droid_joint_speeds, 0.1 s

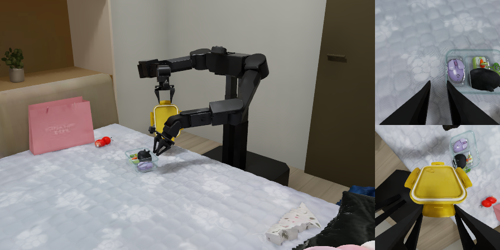R joints -78 43 76 -114 -81 -18 85, 411 -126 282, 16 20 -97, 79 -62 0, 62. L joints 61 -12 -71 56 62 22 -46, 655 58 109, 57 -19 -80, -32 -95 0, 33. Camera 1700 1211 818, -70 -63 -34, -67 74 0

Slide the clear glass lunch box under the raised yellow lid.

[0.00, 0.00, 0.00, 0.00, 0.00, 0.00, 0.00, 0.79, 0.00, 0.41, -0.01, -0.84, 0.01, -0.37, 0.31, 0.68]
